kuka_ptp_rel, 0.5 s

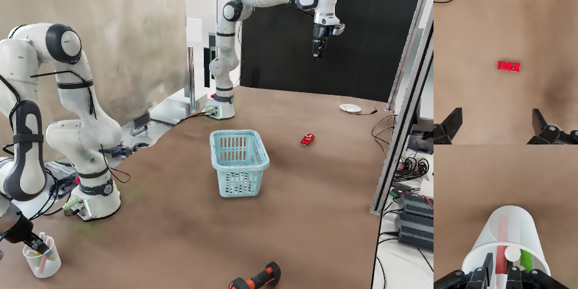R joints -56 -8 -27 -160 8 136 6, 77 -816 75, 12 31 -94, -99 9 -9, 22. L joints -4 2 -4 -90 0 92 -5, 566 463 458, 2 -1 -100, -3 -100 1, 88. Camera 882 -1126 857, -43 75 -50, 87 49 0

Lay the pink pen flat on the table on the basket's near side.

R: PTP_REL {A1 0.08, A2 0.08, A3 0.00, A4 0.26, A5 0.08, A6 0.00, A7 0.00}
R: GRIP(20.1)
